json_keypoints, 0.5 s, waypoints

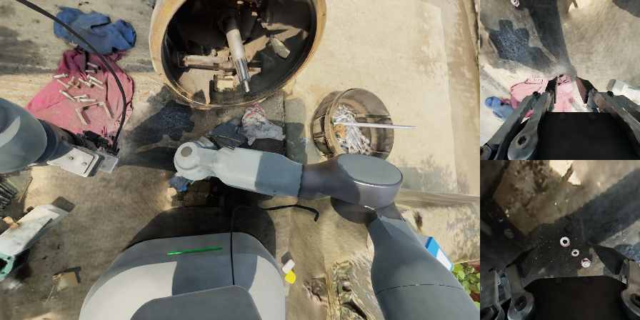R 301 5 24, -1 0 -100, 65 76 0, 101. L 328 250 187, 1 1 -100, -91 42 0, 35. Camera 284 1 759, 5 -24 -97, 0 -97 24
{"right": {"points": [301.4, 4.4, 143.8, 261.3, -41.2, 23.8, 340.2, 51.0, 23.7]}, "left": {"points": [327.3, 249.5, 307.5, 302.8, 261.9, 187.4, 352.9, 238.4, 187.6]}}

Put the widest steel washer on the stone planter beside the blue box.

{"right": {"points": [302.2, 3.2, 141.7, 264.3, -41.7, 21.7, 340.5, 48.0, 21.7]}, "left": {"points": [327.1, 249.4, 307.4, 302.4, 262.0, 187.4, 353.2, 238.2, 187.5]}}
